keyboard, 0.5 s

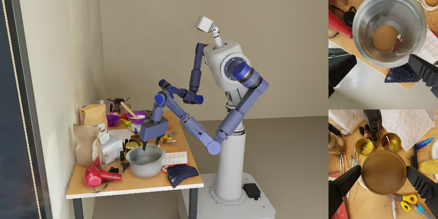R -99 773 1787, -47 88 0, -1 0 100, 69. L -70 717 1416, -18 97 19, 73 0 68, 81. Camera 902, 0 34 94, 100 0 0

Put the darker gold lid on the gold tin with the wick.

R> a18 f49 s57 j2 x7
